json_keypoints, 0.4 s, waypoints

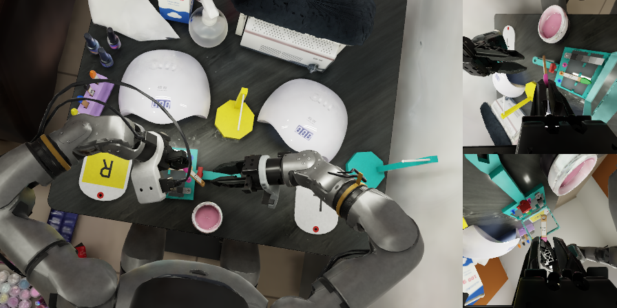R 211 -16 114, -18 86 -48, -87 8 48, 22. L 221 50 114, -8 -64 -77, -26 75 -60, 5. Camera 146 30 859, 15 -9 -99, 17 -98 11
{"right": {"points": [233.1, -119.0, 171.2, 229.4, -17.5, 103.9, 192.6, -14.2, 124.1]}, "left": {"points": [229.6, 126.9, 206.0, 217.3, 59.7, 106.6, 223.9, 40.6, 121.9]}}

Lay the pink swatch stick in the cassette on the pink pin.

{"right": {"points": [228.6, -87.1, 151.6, 225.8, 15.4, 85.6, 187.2, 17.8, 105.3]}, "left": {"points": [229.4, 126.9, 205.5, 217.3, 58.1, 107.3, 222.9, 42.0, 120.2]}}
